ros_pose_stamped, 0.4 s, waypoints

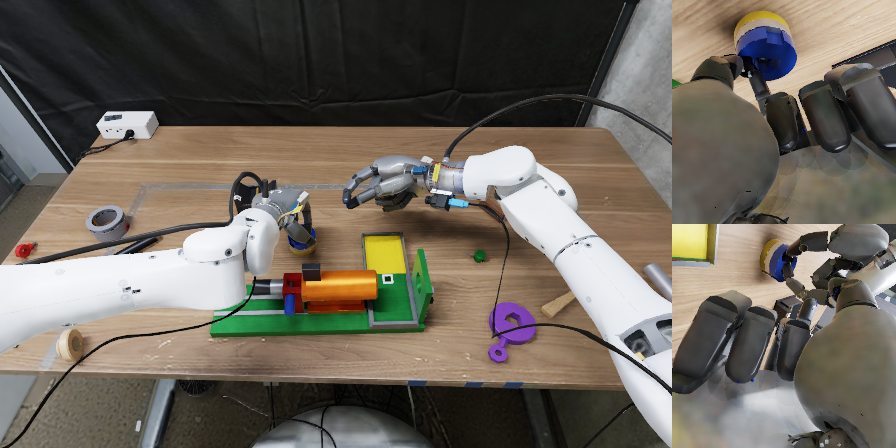R 569 1 140, -47 78 -42, -84 -24 49, 20, tips -54 -150 226, -52 -176 224, -27 -140 130, -8 -146 122, 9 -152 116. L 566 79 46, 6 -16 -99, 95 30 1, 10, tips -54 161 215, -56 180 215, -28 152 127, -8 158 118, 9 162 111. Camera 64 4 642, 67 3 -74, 2 -100 -2
right_pose: {position: {x: 0.5690, y: 0.0005, z: 0.1403}, orientation: {x: -0.586, y: 0.606, z: 0.525, w: 0.122}}
right_gripper: {position: 0.0200}
right_thumb: {thumb_x: -0.0543, thumb_y: -0.1500, thumb_z: 0.2261}
right_index: {index_x: -0.0519, index_y: -0.1764, index_z: 0.2244}
right_middle: {middle_x: -0.0274, middle_y: -0.1399, middle_z: 0.1305}
right_ring: {ring_x: -0.0078, ring_y: -0.1463, ring_z: 0.1215}
right_little: {little_x: 0.0087, little_y: -0.1518, little_z: 0.1161}
left_pose: {position: {x: 0.5664, y: 0.0791, z: 0.0458}, orientation: {x: 0.589, y: 0.803, z: -0.048, w: 0.070}}
left_gripper: {position: 0.0099}
left_thumb: {thumb_x: -0.0543, thumb_y: 0.1613, thumb_z: 0.2146}
left_index: {index_x: -0.0558, index_y: 0.1804, index_z: 0.2151}
left_middle: {middle_x: -0.0279, middle_y: 0.1519, middle_z: 0.1267}
left_ring: {ring_x: -0.0085, ring_y: 0.1575, ring_z: 0.1179}
left_little: {little_x: 0.0092, little_y: 0.1622, little_z: 0.1113}

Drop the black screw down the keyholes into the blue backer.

right_pose: {position: {x: 0.5698, y: 0.0006, z: 0.1411}, orientation: {x: -0.586, y: 0.605, z: 0.525, w: 0.123}}
right_gripper: {position: 0.0227}
right_thumb: {thumb_x: -0.0539, thumb_y: -0.1507, thumb_z: 0.2259}
right_index: {index_x: -0.0517, index_y: -0.1758, index_z: 0.2241}
left_pose: {position: {x: 0.5661, y: 0.0789, z: 0.0449}, orientation: {x: 0.590, y: 0.803, z: -0.048, w: 0.070}}
left_gripper: {position: 0.0107}
left_thumb: {thumb_x: -0.0546, thumb_y: 0.1609, thumb_z: 0.2148}
left_index: {index_x: -0.0558, index_y: 0.1805, index_z: 0.2151}
left_ring: {ring_x: -0.0085, ring_y: 0.1576, ring_z: 0.1178}
